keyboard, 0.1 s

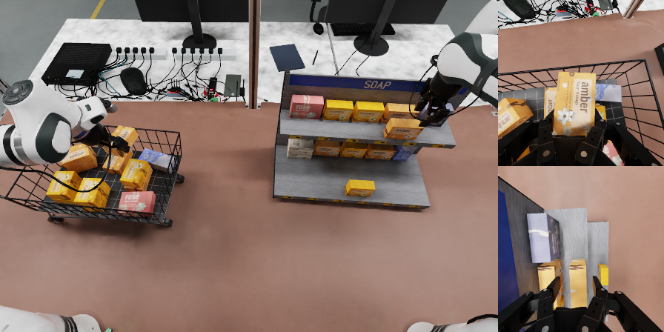R 534 656 599, -1 100 1, -9 1 -100, 61. L -424 748 546, 17 94 28, 96 -9 -27, 63. Camera 1011, 0 84 54, 100 0 0

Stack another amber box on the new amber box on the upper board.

L> d2 r2 x40
